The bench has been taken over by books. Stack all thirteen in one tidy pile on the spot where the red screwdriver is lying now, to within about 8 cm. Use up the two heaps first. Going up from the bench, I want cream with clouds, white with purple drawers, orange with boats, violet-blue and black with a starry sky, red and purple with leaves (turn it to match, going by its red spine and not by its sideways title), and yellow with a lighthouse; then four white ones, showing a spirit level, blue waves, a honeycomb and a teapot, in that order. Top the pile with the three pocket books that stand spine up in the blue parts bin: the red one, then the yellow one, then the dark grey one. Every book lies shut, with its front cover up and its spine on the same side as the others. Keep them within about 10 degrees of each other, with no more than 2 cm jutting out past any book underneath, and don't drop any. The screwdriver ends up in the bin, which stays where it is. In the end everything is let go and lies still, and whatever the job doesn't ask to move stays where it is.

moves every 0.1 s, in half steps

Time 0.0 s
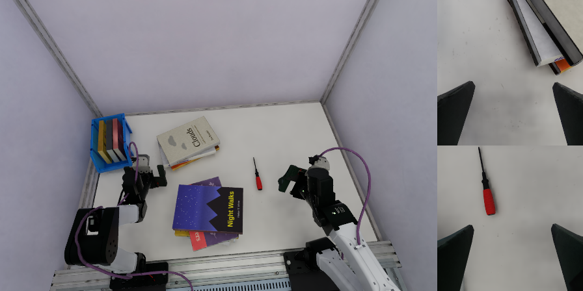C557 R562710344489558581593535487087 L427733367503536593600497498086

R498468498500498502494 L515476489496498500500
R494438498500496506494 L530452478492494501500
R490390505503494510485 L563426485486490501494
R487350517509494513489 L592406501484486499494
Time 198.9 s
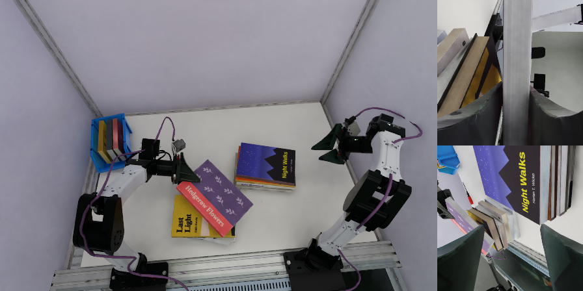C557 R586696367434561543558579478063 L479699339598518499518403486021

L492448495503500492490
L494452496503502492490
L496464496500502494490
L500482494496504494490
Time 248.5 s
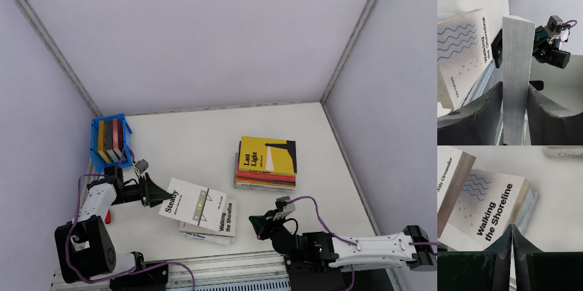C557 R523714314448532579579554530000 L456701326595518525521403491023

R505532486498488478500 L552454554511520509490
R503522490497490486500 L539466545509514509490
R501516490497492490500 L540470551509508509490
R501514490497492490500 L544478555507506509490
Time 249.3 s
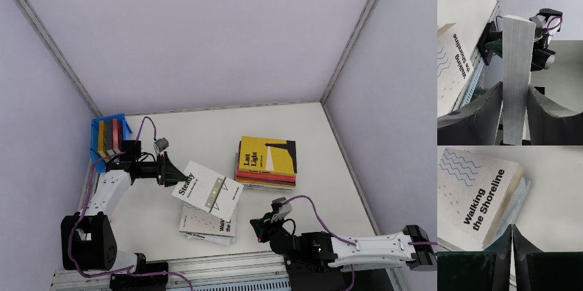C557 R524718312447538576582547534000 L470689337598516509517402486023

R498496502 L564478579513492511490
R498494502 L553484570515490513490
R498494502 L554484578517484511490
R498492502 L558482586517478509490
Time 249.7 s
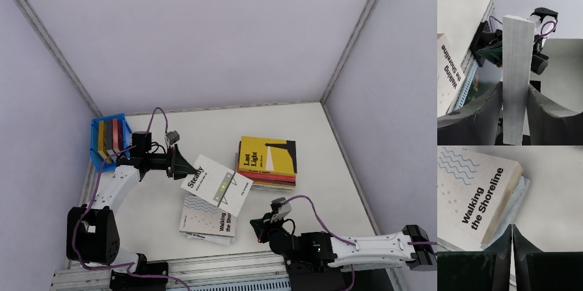C557 R524719312447539575582546534000 L478686341599515504516402488023

R498492502 L573480596517476509490
R498492502 L560482585519476509490
R498492502 L564478589520470505490
R498492502 L566476591518464503490
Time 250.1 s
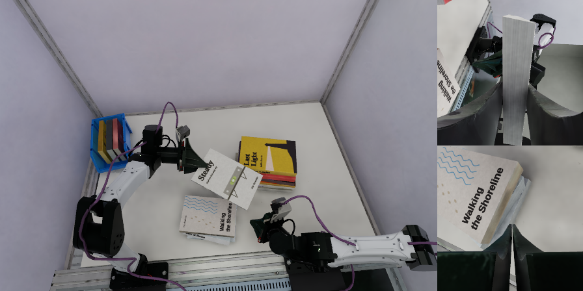C557 R524719312447539575582546534000 L487686347599516503516402492023

R498492502 L581474600518462501490
R498492502 L568474589522464502490
R498492502 L567470593522460500490
R500494502 L569466599522454496490
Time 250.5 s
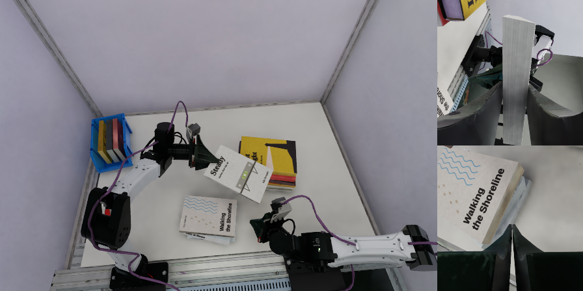C557 R524718312447538575582547534000 L497687352598518505518402498023

R500496502 L584464608523452494490
L569464595525456494490
L569466595525454490490
L567464597527450488490
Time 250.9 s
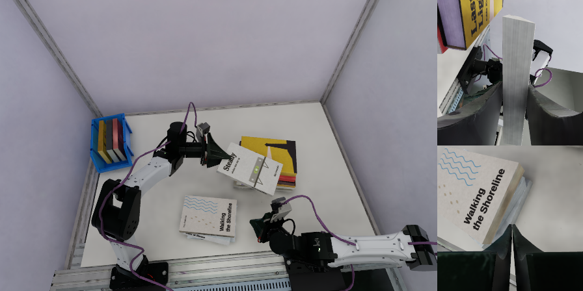C557 R524718312447538575582547534000 L507691357598519509519402504023

L575460604529448486490
L565454595529452486490
L554452590531454484490
L540448585533456482490
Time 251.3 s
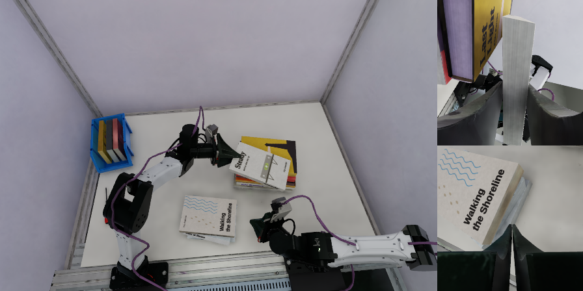C557 R524718312447538576582547534000 L515697361597521514520403510023

L536444585538458481490
L534448581537458483490
L531448576535458485490
L527450574535458485490
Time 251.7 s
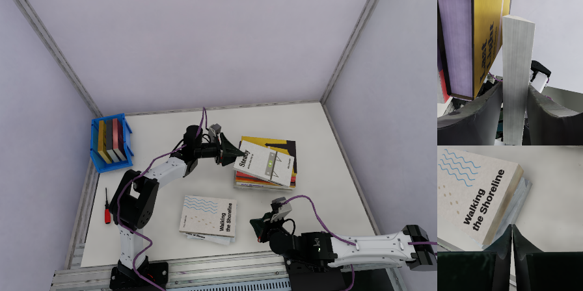C557 R524718312447538576582547534000 L519698363597519516517402510023

L525452574533458486490
L523454574533460486490
L523456574531458486490
L521458574531458488490
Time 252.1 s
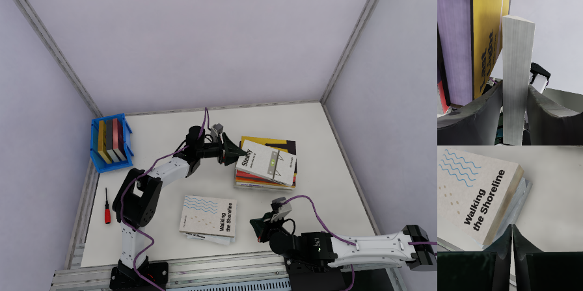C557 R524718312447538576582547534000 L521699364597517517515402509023

L517456571529458488490
L513454569529458490490
L509454567529460490490
L507454567529460490490
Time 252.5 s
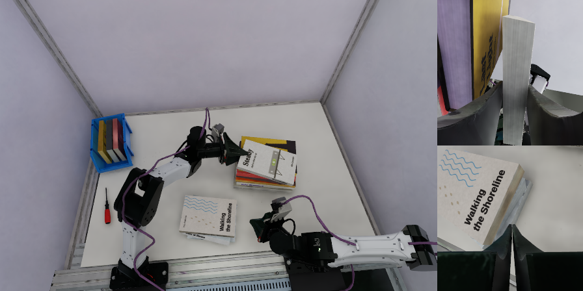C557 R524718312447538576582547534000 L522699365597516518515402509023

L507454567529460490490
L507454567529460490490
L507454565529460490490
L503456564529462490490
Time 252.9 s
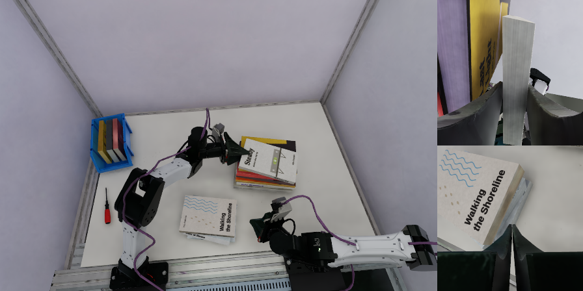C557 R524718312447538576582547534000 L523699366596516522515401508023

L500456560527466490490
L496458554525472490490
L495458544523476492490
L496460534519482491490
